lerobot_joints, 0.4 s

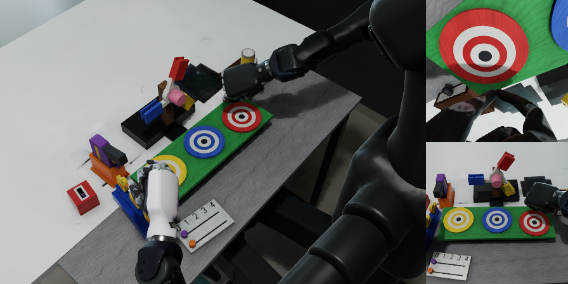R joints -78 -44 88 -5 -27 17 19, 510 -103 98, 36 -19 -91, 51 86 2, 0, tips 12 106 164, 14 128 181, -2 93 119, -22 96 123, -41 100 123. L joints -11 66 -17 -23 90 3 23, 430 284 223, 88 -8 -48, 15 -90 41, 52, tips 31 96 166, 32 169 174, 30 105 106, 50 108 102, 68 113 99. Camera -67 579 1036, 43 -45 -78, -72 -70 0
{"right_j1.pos": -77.6, "right_j2.pos": -43.9, "right_j3.pos": 88.5, "right_j4.pos": -4.5, "right_j5.pos": -27.4, "right_j6.pos": 17.3, "right_j7.pos": 18.9, "right_grip.pos": 0, "right_thumb_x.pos": 12.0, "right_thumb_y.pos": 105.6, "right_thumb_z.pos": 164.3, "right_index_x.pos": 13.6, "right_index_y.pos": 127.9, "right_index_z.pos": 180.9, "right_middle_x.pos": -2.2, "right_middle_y.pos": 92.7, "right_middle_z.pos": 118.5, "right_ring_x.pos": -21.6, "right_ring_y.pos": 96.4, "right_ring_z.pos": 123.4, "right_little_x.pos": -40.7, "right_little_y.pos": 99.8, "right_little_z.pos": 122.6, "left_j1.pos": -11.0, "left_j2.pos": 65.8, "left_j3.pos": -16.9, "left_j4.pos": -22.8, "left_j5.pos": 90.4, "left_j6.pos": 3.2, "left_j7.pos": 22.9, "left_grip.pos": 55, "left_thumb_x.pos": 30.6, "left_thumb_y.pos": 96.2, "left_thumb_z.pos": 166.3, "left_index_x.pos": 32.3, "left_index_y.pos": 169.3, "left_index_z.pos": 174.1, "left_middle_x.pos": 30.4, "left_middle_y.pos": 105.4, "left_middle_z.pos": 105.7, "left_ring_x.pos": 50.5, "left_ring_y.pos": 107.9, "left_ring_z.pos": 102.3, "left_little_x.pos": 67.5, "left_little_y.pos": 113.4, "left_little_z.pos": 99.3}

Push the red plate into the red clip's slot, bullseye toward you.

{"right_j1.pos": -73.8, "right_j2.pos": -42.7, "right_j3.pos": 85.0, "right_j4.pos": -3.9, "right_j5.pos": -32.0, "right_j6.pos": 15.9, "right_j7.pos": 21.3, "right_grip.pos": 0, "right_thumb_x.pos": 12.0, "right_thumb_y.pos": 105.1, "right_thumb_z.pos": 164.6, "right_index_x.pos": 13.5, "right_index_y.pos": 128.4, "right_index_z.pos": 181.1, "right_middle_x.pos": -2.2, "right_middle_y.pos": 92.7, "right_middle_z.pos": 118.5, "right_ring_x.pos": -21.6, "right_ring_y.pos": 96.4, "right_ring_z.pos": 123.4, "right_little_x.pos": -40.7, "right_little_y.pos": 99.8, "right_little_z.pos": 122.6, "left_j1.pos": -11.0, "left_j2.pos": 65.8, "left_j3.pos": -16.9, "left_j4.pos": -22.8, "left_j5.pos": 90.4, "left_j6.pos": 3.2, "left_j7.pos": 22.9, "left_grip.pos": 59, "left_thumb_x.pos": 30.6, "left_thumb_y.pos": 96.8, "left_thumb_z.pos": 166.3, "left_index_x.pos": 32.3, "left_index_y.pos": 168.5, "left_index_z.pos": 174.1, "left_middle_x.pos": 30.4, "left_middle_y.pos": 105.4, "left_middle_z.pos": 105.7, "left_ring_x.pos": 50.5, "left_ring_y.pos": 107.9, "left_ring_z.pos": 102.3, "left_little_x.pos": 67.5, "left_little_y.pos": 113.4, "left_little_z.pos": 99.3}
